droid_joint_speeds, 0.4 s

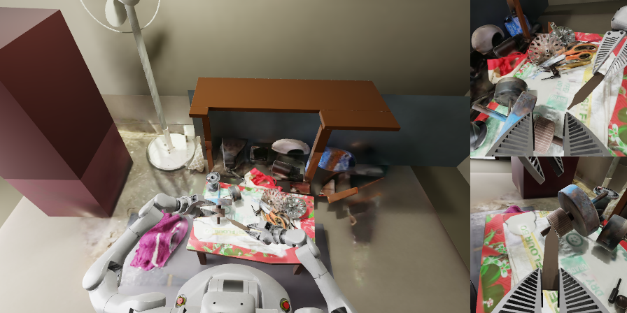R joints -54 -44 -10 -124 9 -39 48, 489 -67 109, 41 67 -62, 90 -42 14, 22. L joints 22 61 29 -113 -26 38 -52, 559 115 188, 34 -64 -69, -93 -32 -17, 44. Camera -87 -20 1337, 66 3 -75, 4 -100 0

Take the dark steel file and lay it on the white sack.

[0.80, -0.04, -0.50, 0.68, -0.08, 0.82, 0.68, 1.00, -0.12, 0.02, 0.28, -0.14, 0.31, -0.35, -0.28, 0.62]
